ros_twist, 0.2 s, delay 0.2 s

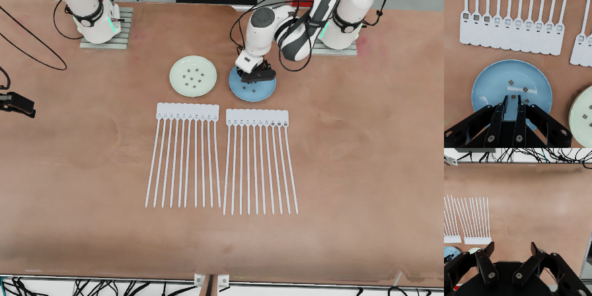R 579 -482 409, -9 0 -100, -3 -100 1, 89. L 230 147 31, -1 2 -100, 11 -99 -2, 28. Camera 860 20 1022, -31 1 -95, -2 100 1

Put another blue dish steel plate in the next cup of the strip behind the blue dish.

right_twist: {linear: {x: 0.000, y: 0.000, z: 0.000}, angular: {x: 0.00, y: 0.00, z: 0.00}}
right_gripper: {position: 0.089}
left_twist: {linear: {x: -0.003, y: 0.000, z: -0.008}, angular: {x: 0.00, y: 0.00, z: 0.00}}
left_gripper: {position: 0.027}
